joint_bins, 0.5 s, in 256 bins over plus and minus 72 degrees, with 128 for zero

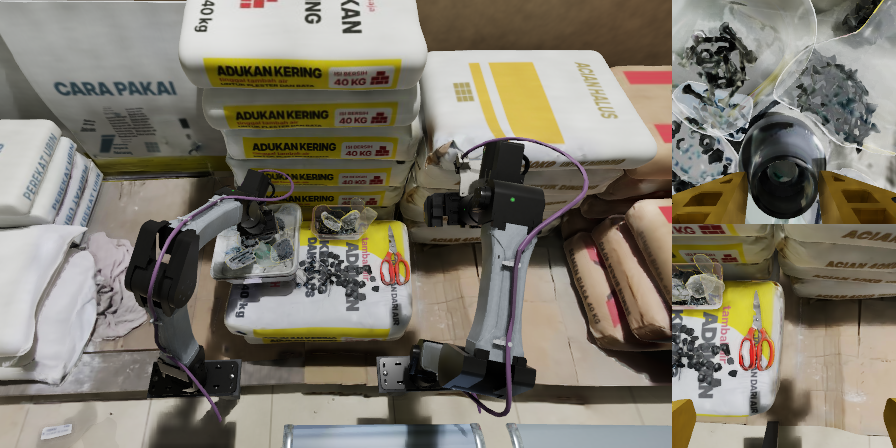R joints -13 76 97 -83 -5 -12, 273 -315 381, 47 -1 -88, 0 -100 2, 93. L joints -20 111 74 -38 2 -30, 378 128 105, 22 -11 -97, 16 -98 15, 32. Camera -113 -43 1036, 48 -3 -88, -2 -100 2

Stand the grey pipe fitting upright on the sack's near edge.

128 128 128 128 128 128 255 98 104 111 119 114 116 75
